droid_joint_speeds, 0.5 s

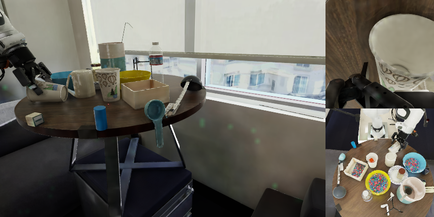R joints 7 -25 28 -148 -20 126 100, 383 157 43, 26 -36 -90, 81 59 0, 88. Camera 55 -603 234, 76 54 -36, 57 -82 -3

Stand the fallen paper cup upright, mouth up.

[0.01, 0.00, -0.01, 0.00, -0.01, 0.00, 0.01, 0.00]
